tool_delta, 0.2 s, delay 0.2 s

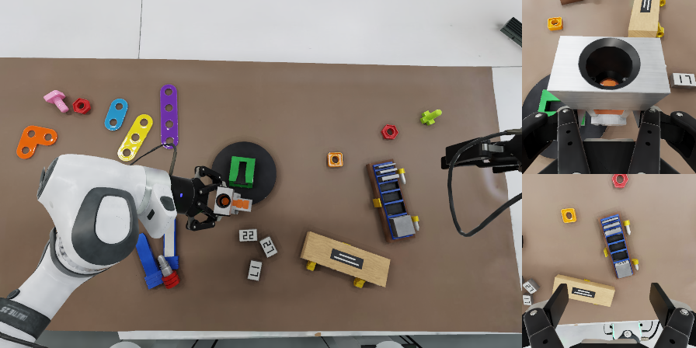R 367 433 84, -1 100 0, 100 1 -8, 88. L -68 629 31, 69 72 -7, -12 2 -99, 57. Camera 765, 2 99 16, 100 -2 0

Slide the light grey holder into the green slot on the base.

L506478516499501498460
